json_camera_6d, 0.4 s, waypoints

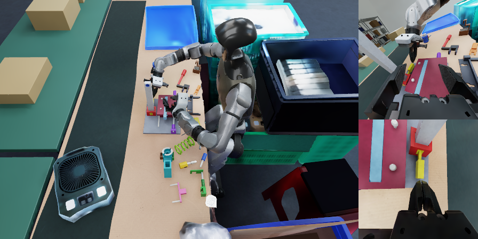R -137 -122 1246, -25 92 30, -95 -18 -24, 0. L -37 -96 1139, -38 -58 72, 88 1 47, 68. Camera 948, 0 -61 -79
{"right": {"position": [-0.137, -0.122, 1.246], "rotation": [0.161, 0.349, -0.923, -0.954, -0.184, -0.236], "gripper": 0.000}, "left": {"position": [-0.037, -0.096, 1.139], "rotation": [0.282, -0.813, -0.509, 0.880, 0.009, 0.474], "gripper": 0.068}}

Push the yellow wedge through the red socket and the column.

{"right": {"position": [-0.136, -0.114, 1.235], "rotation": [0.160, 0.351, -0.922, -0.955, -0.182, -0.235], "gripper": 0.000}, "left": {"position": [-0.037, -0.096, 1.139], "rotation": [0.284, -0.814, -0.507, 0.878, 0.008, 0.478], "gripper": 0.068}}
